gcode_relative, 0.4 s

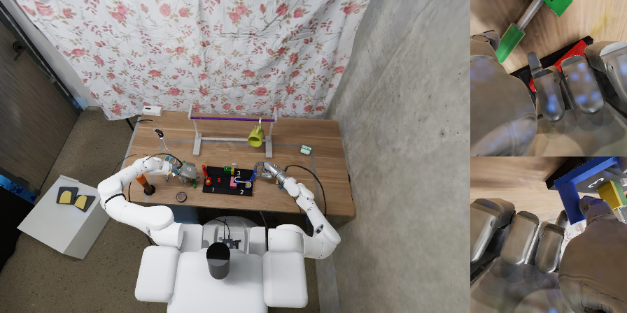R 509 -135 64, 2 71 -71, -100 3 0, 17, tips -58 -148 234, -56 -174 235, -29 -143 139, -8 -144 135, 11 -149 126. L 437 246 40, 16 8 -98, 48 -88 1, 39, tips -67 142 221, -66 192 223, -33 154 124, -12 156 120, 8 162 113. Camera -193 -43 1420, 51 2 -86, 5 -100 0

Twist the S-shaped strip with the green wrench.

T1 G91 G1 X0.0 Y0.0 Z0.0 A0.0 B0.0 C0.0 S0.0
T2 G91 G1 X1.2 Y1.0 Z-11.1 A0.0 B0.0 C0.0 S42.3
